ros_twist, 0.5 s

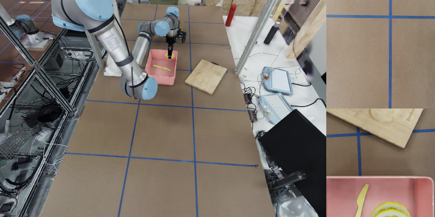R 411 -92 217, 0 0 -100, -5 -100 0, 57. L 388 827 238, 2 -3 -100, 0 -100 3, 87. Camera 415 -1124 1006, -3 57 -82, 100 6 1

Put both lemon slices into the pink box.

right_twist: {linear: {x: -0.006, y: 0.015, z: -0.208}, angular: {x: 0.00, y: 0.00, z: 0.00}}
right_gripper: {position: 0.018}
left_twist: {linear: {x: 0.000, y: 0.000, z: 0.000}, angular: {x: 0.00, y: 0.00, z: 0.00}}
left_gripper: {position: 0.087}
